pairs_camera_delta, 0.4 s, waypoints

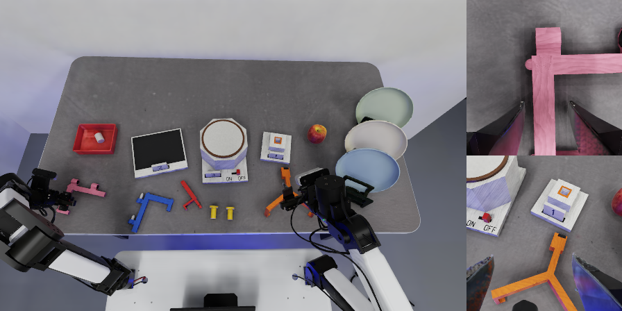R 181 78 777, -27 -33 91, 94 -30 17, 68. L -576 146 931, 4 11 99, 98 21 -6, 38. Camera 942, 3 -41 -91

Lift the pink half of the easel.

R: position x=+0 y=+0 z=+0 rotation rx=-0.1 ry=+0.0 rz=+0.0 grip=+1 | L: position x=-2 y=+1 z=+0 rotation rx=-0.3 ry=-0.6 rz=-0.3 grip=-1
